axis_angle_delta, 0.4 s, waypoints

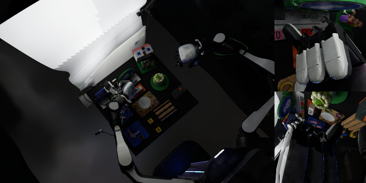R 407 -290 161, -43 44 -79, -71 -70 0, 24, tips 40 96 67, 43 47 72, 23 74 5, 38 72 -9, 49 71 -26. L 585 62 52, 27 17 -95, -2 -98 -18, 23, tips 34 -97 74, 34 -47 75, 17 -76 7, 31 -76 -4, 42 -79 -24. Camera 215 248 1392, 21 -19 -96, -68 -74 0

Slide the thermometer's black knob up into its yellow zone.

right position: 0.0 0.0 0.0; rotation: 0.18 -0.14 0.97 0.1; gripper: 2.8; thumb: 0.0 -0.1 0.0; index: 0.0 0.0 0.0
left position: -0.3 -0.7 0.1; rotation: -0.27 0.24 -0.93 1.1; gripper: 2.8; thumb: 0.0 0.1 0.0; index: 0.0 -0.1 0.0
